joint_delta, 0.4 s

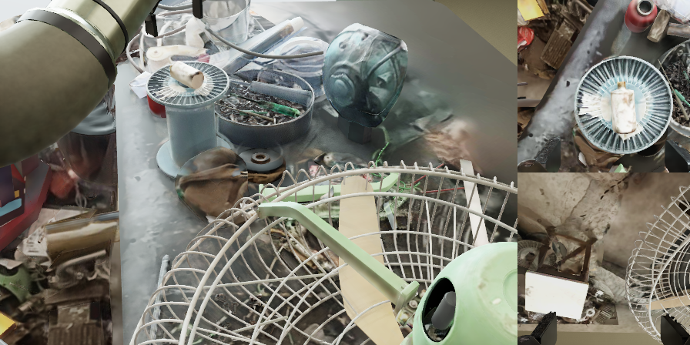R joints 46 -128 111 -94 -71 -42, 368 -356 408, 46 1 -89, -3 100 0, 88. L joints 115 -44 28 -73 -90 116, 649 757 299, -1 0 -100, 100 -1 -1, 88. Camera 147 -3 745, 51 57 -65, 74 -67 0

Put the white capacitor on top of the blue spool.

done
